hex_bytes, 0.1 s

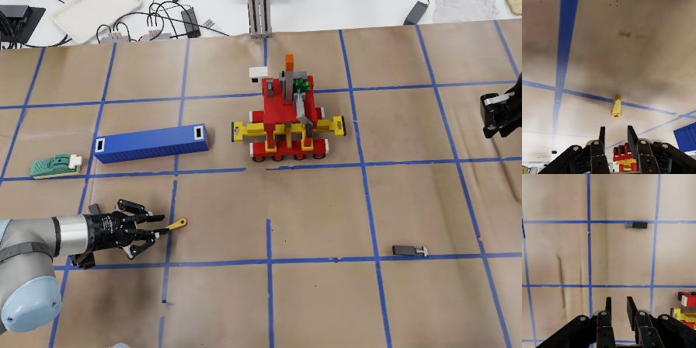R 371 507 300, 0 100 0, -100 0 -3, 23. L -274 742 211, 67 69 29, -40 1 91, 33. Camera 797, -5 91 41, 100 6 0

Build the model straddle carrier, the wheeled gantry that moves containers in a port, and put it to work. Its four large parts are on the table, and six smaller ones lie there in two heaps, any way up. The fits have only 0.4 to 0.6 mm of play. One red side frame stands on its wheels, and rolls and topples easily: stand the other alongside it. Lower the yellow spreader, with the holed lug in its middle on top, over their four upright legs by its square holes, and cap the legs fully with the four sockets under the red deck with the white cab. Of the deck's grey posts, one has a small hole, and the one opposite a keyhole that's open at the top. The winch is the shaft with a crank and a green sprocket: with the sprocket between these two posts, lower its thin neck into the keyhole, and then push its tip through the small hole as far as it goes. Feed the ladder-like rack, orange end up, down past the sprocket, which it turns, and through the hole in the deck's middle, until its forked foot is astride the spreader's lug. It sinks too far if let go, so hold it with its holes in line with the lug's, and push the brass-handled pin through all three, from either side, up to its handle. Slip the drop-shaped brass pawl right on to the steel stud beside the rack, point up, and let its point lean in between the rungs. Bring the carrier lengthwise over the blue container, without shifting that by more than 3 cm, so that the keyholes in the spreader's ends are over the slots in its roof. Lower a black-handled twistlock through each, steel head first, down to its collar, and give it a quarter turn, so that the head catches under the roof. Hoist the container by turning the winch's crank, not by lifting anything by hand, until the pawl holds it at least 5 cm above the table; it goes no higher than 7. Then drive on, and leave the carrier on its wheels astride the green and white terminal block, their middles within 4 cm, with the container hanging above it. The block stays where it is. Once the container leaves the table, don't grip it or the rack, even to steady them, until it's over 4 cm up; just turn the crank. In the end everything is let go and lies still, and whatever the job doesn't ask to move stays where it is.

7FD7FE7FC800800800BC3800800800800800800A00
